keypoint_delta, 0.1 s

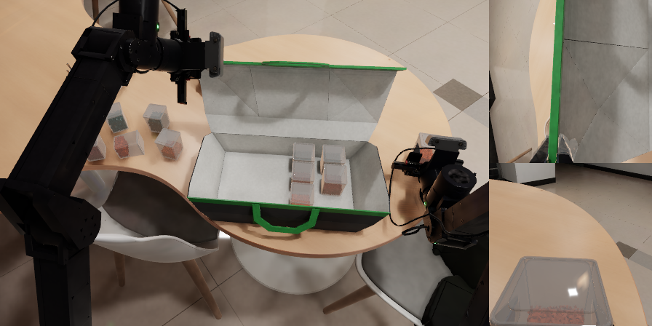R 424 660 486, 24 18 95, 97 0 -24, 47. L -94 437 565, 56 59 57, -7 73 -68, 5. Camera 704, -3 82 57, 100 4 0

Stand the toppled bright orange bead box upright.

R501501500477500506523499494 L500500500501496503500503497
